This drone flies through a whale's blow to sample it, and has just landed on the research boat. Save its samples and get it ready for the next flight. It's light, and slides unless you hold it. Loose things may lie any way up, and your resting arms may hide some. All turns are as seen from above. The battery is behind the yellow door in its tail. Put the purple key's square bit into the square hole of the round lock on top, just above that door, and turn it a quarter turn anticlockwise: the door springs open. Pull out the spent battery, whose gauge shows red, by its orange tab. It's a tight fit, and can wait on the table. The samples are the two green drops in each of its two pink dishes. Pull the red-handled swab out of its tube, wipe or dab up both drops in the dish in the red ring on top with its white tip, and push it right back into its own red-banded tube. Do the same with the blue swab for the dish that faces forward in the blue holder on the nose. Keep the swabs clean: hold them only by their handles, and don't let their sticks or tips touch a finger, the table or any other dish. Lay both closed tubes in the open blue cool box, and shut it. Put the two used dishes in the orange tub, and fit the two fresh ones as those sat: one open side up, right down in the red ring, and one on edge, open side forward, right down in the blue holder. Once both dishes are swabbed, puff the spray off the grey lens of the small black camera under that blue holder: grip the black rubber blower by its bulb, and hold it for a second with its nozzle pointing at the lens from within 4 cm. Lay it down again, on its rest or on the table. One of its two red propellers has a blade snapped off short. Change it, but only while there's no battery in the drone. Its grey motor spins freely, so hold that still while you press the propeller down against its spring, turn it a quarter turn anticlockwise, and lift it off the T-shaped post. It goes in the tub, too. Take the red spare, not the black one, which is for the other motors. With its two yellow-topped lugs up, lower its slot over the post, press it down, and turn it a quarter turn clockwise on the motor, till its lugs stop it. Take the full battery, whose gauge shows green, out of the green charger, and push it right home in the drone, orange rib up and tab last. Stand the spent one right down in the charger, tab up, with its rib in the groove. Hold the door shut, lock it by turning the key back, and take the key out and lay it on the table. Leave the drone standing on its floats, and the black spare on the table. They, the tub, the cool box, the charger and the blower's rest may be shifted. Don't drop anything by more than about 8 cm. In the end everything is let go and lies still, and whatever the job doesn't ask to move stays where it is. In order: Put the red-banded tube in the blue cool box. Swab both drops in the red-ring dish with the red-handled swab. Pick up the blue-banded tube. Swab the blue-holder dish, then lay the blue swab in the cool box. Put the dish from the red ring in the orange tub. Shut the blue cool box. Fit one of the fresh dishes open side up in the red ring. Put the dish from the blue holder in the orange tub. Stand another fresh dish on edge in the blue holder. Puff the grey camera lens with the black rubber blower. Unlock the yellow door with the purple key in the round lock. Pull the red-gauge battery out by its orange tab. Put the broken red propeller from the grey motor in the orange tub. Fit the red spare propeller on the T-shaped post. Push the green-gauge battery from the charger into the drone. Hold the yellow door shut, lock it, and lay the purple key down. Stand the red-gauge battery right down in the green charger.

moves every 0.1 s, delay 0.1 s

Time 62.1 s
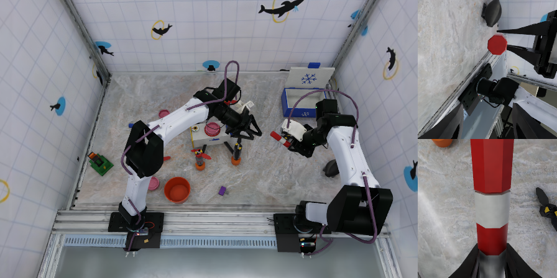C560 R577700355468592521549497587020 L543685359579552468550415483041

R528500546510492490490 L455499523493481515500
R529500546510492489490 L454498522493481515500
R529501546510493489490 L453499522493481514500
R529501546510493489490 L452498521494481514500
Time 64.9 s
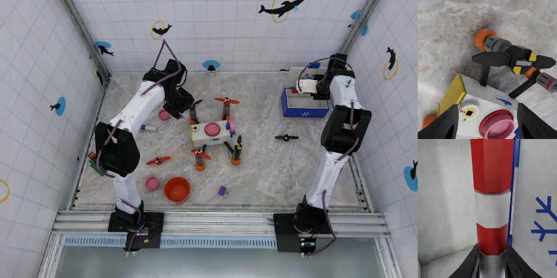C560 R618711430500586551504449586020 L477695394522595523566468568050

R504501502 L443509497492481514500
R501502501 L440515497491480515500
L438521497490479516500
L442522496490480515500
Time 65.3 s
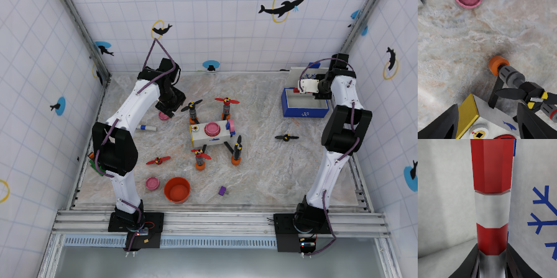C560 R619711430501586551503449586020 L466696397510596526558473577050

L440529495488480516500
L439533494487479517500
L443531493488481516500
L442533492488480516500
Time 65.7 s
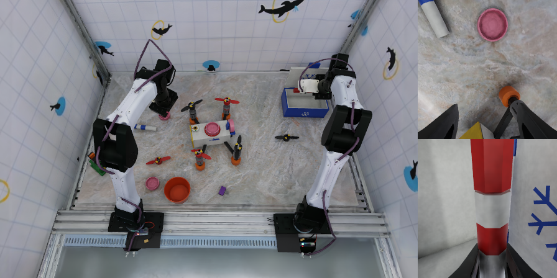C560 R619711430501586552503448586020 L456702399495597523548482586050

L445531491489481516500
L447530491489481515500
L455525490490484513500
L459522490491486511500
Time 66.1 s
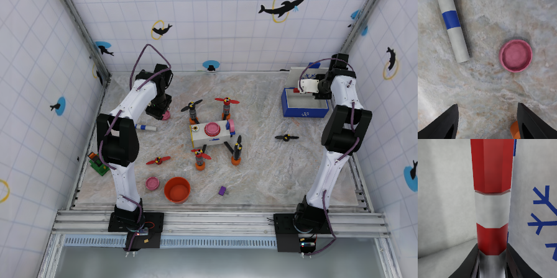C560 R619711430501586552503448586020 L447710400483597517537490592050

L463520490492487511500
L464520489492487510500
L465520488491488510500
L466518488491489509500
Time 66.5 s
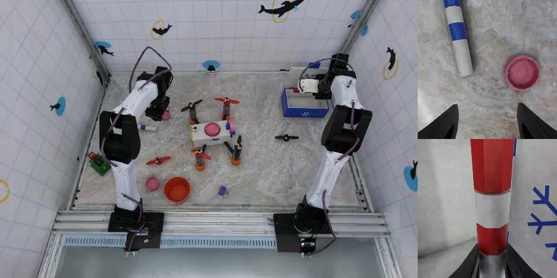C560 R619711430501586552503448586020 L445713401478596516532492595050

L467516488491489509500
L467515488492489509500
L467514488492490509500
L468512488492491508500
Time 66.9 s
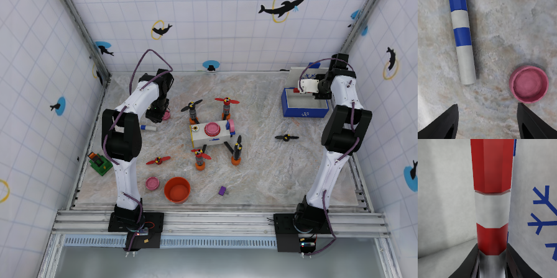C560 R619711430501586552503448586020 L443716401474596514528494596050

L470510487492492507500
L472509486492493506500
L473508486492493506500
L473508486492494506500
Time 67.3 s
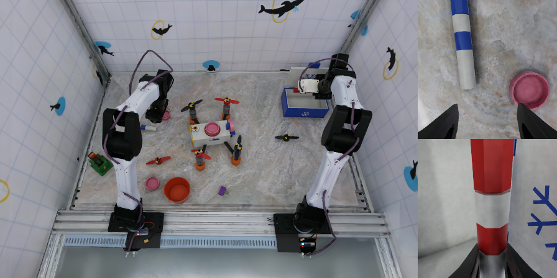C560 R619711430501586552503448586020 L442717402472595513525494597050

L473507486491494506500
L477507486491495505500
L485504486492497504500
L494500489495499502500
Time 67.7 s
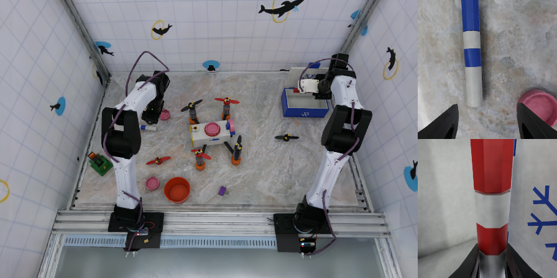C560 R619711430501586552503448586020 L436720400468594507520500598050

L499497493
L500497496
L501497498
L501497500
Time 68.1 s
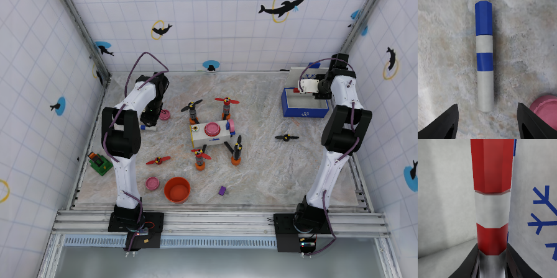C560 R619711430501586552503448586020 L435720398467594504520503598050

L501497501
L501497502
L501497502
L501498502
L501498502
L501498502
L501498502
L501498502
R494505500 L499508505502500498500
R488510500 L497518508504499497500
R486518500 L495526508503499497500
R488524499 L492531505502500497500
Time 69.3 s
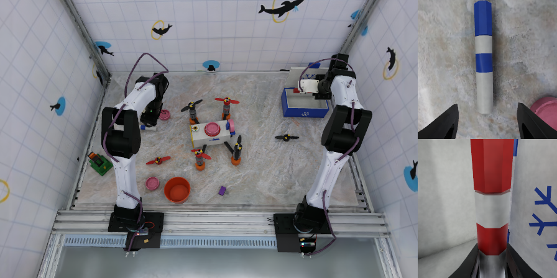C560 R619713430501586551504449586020 L434722398467594505519502598050

R489526501 L493531506502500497500
R492526504503501500490 L493533505
R495523505504501499490 L496529503500502498500
R496522505503501499490 L497527501498503499500
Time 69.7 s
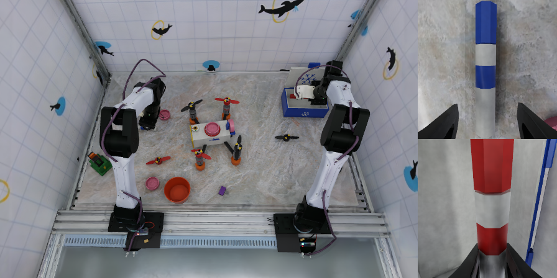C560 R617721429500587550503450587020 L431728399467594506516499599050

R496516505503501500490 L500522500497503499500
R496511504 L500519500497503499500
R495509502501501500514 L500518499497503499500
R495508501501501500514 L500517499497503499500
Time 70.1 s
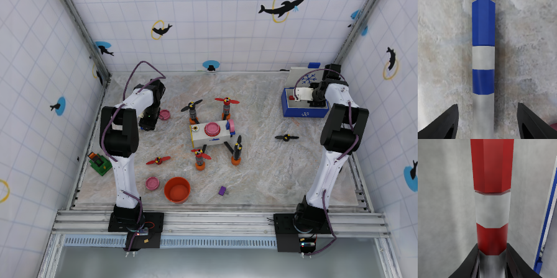C560 R617722430501586551503449586020 L431729399467594507517499599050

R495509501500501500513 L500517498496503499500
R494509500 L500517498496502499500
R495508499 L500515497497502499500
R496507499 L500510498
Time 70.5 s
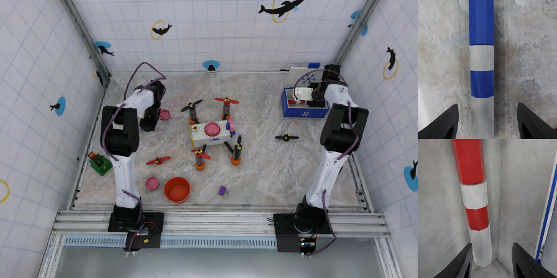C560 R616724430500585552504448585033 L431732399467594505519501598050

R499504499 L500503500
R501502500 L501500502
R502490496
R501481493
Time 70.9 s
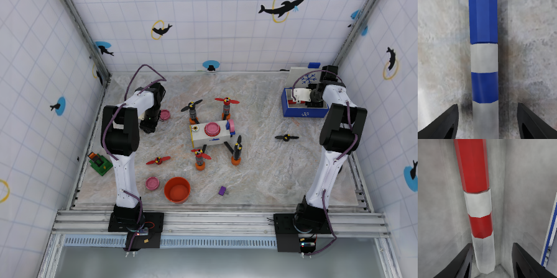C560 R615724430501585552504448585033 L431733399468595505520501598050

R500475492
R501475492
R501468492
R501462493
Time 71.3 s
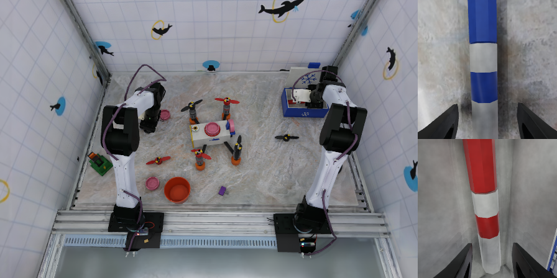C560 R615725429500587550504450587033 L431733399468595505520501598050

R502458494503500499500
R502455496504500499500
R503454497505500499500
R503455497505500499500
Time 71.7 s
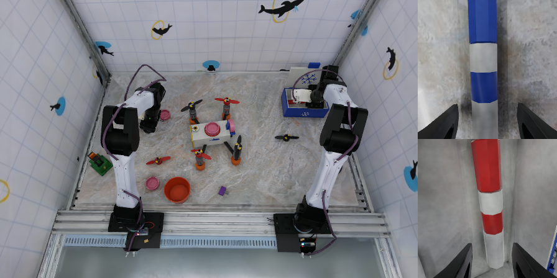C560 R615723427500588548505452588033 L431733399468595505520501598050

R503455498505500499500
R502455498505500499500
R502458499505500499500
R503460500505500499500
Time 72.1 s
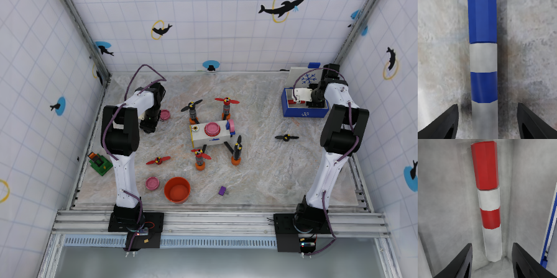C560 R615721426500588548505452588033 L431733399468595505520501598050

R503462500505500499500
R503463501505500499500
R502463500505500499500
R502463501505500499500
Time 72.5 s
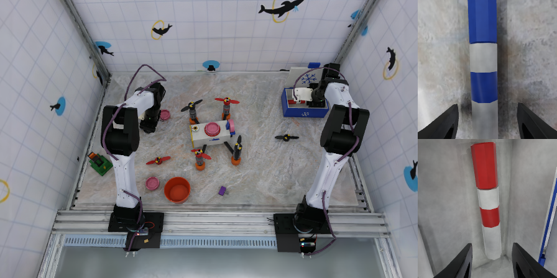C560 R614720426500588548505452588033 L431733399468595505520501598050

R502467501505499499500
R502478501504499499500
R501494499
R501505498
